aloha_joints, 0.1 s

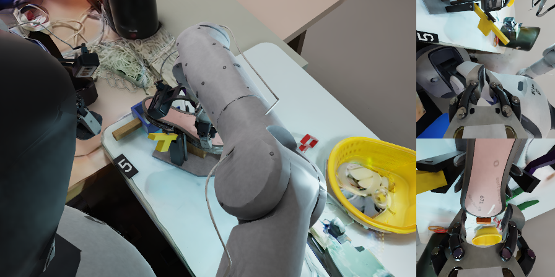R joints -165 103 138 -50 16 -47 64, 488 46 157, 7 -4 -100, 97 23 6, 78. L joints -70 -4 84 -118 -61 1 -54, 315 198 266, 8 -83 -55, 4 -55 83, 0. Camera 16 -229 986, 46 28 -84, 52 -85 0
[-1.214, -0.075, 1.473, -2.061, -1.067, 0.026, -0.950, 0.00, -2.875, 1.804, 2.414, -0.877, 0.276, -0.826, 1.110, 0.62]

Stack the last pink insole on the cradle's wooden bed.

[-1.214, -0.076, 1.473, -2.061, -1.067, 0.026, -0.950, 0.00, -2.878, 1.807, 2.411, -0.872, 0.278, -0.827, 1.116, 0.72]
